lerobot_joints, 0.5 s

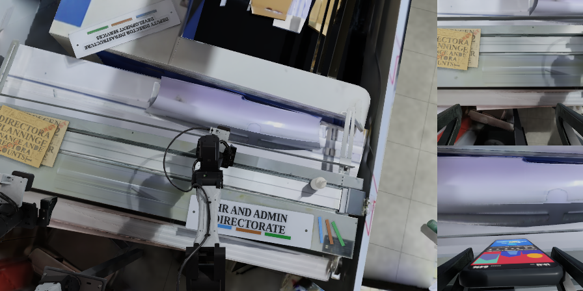R joints 11 126 92 -19 9 10, 550 -147 63, 61 -4 -79, -4 -100 1, 80. L joints 14 76 98 -84 7 12, 272 276 325, 49 0 -87, 0 -100 0, 98. Camera 328 -194 1223, 19 4 -98, 20 -98 0
{"right_j1.pos": 11.2, "right_j2.pos": 126.3, "right_j3.pos": 91.6, "right_j4.pos": -18.5, "right_j5.pos": 8.8, "right_j6.pos": 10.4, "right_grip.pos": 81, "left_j1.pos": 13.7, "left_j2.pos": 75.9, "left_j3.pos": 98.4, "left_j4.pos": -83.7, "left_j5.pos": 6.7, "left_j6.pos": 12.3, "left_grip.pos": 100}

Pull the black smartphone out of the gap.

{"right_j1.pos": 11.6, "right_j2.pos": 115.8, "right_j3.pos": 100.5, "right_j4.pos": -35.1, "right_j5.pos": 8.3, "right_j6.pos": 9.7, "right_grip.pos": 62, "left_j1.pos": 13.7, "left_j2.pos": 75.9, "left_j3.pos": 98.4, "left_j4.pos": -83.8, "left_j5.pos": 6.7, "left_j6.pos": 12.3, "left_grip.pos": 100}
